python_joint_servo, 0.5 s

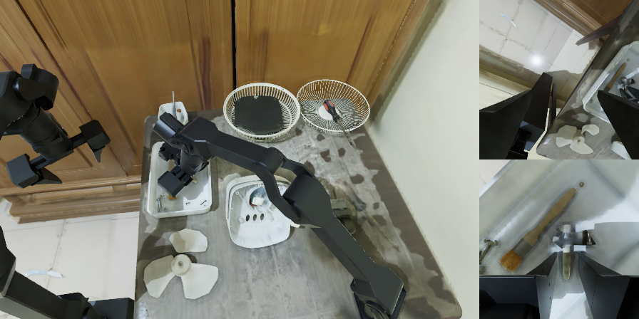R joints 48 145 128 -57 0 1, 377 101 21, 20 22 -95, 73 -68 0, 23. L joints 3 97 96 -85 0 -30, 314 325 181, 7 0 -100, 53 -85 4, 86. Camera -61 -6 710, 57 -5 -82, -9 -100 0
right.servo_j([0.829, 2.522, 2.241, -0.987, 0.007, 0.010])
right.gripper.move(0.023)
left.servo_j([0.046, 1.693, 1.675, -1.485, 0.002, -0.515])
left.gripper.move(0.086)

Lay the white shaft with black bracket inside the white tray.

right.servo_j([0.808, 2.336, 2.199, -1.077, 0.009, 0.012])
right.gripper.move(0.065)
left.gripper.move(0.085)
